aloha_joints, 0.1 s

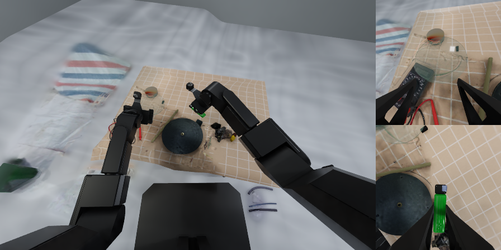R joints -31 7 35 -75 -25 14 77, 598 -27 88, 25 25 -94, 72 -69 0, 23. L joints 6 -9 -1 89 1 -6 -46, 597 248 74, 76 2 -65, -10 -98 -15, 83. Torso joints 140. Base. Camera 215 26 592, 50 -1 -86, -1 -100 0
[0.113, -0.154, -0.021, 1.547, 0.013, -0.099, -0.795, 0.83, -0.544, 0.131, 0.620, -1.309, -0.436, 0.250, 1.339, 0.23, 0.140, 0.000, 0.000, 0.000]

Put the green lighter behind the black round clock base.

[0.148, -0.161, -0.070, 1.564, 0.076, -0.191, -0.989, 0.69, -0.654, 0.030, 0.622, -1.076, -0.389, 0.201, 1.240, 0.10, 0.140, 0.000, 0.000, 0.000]
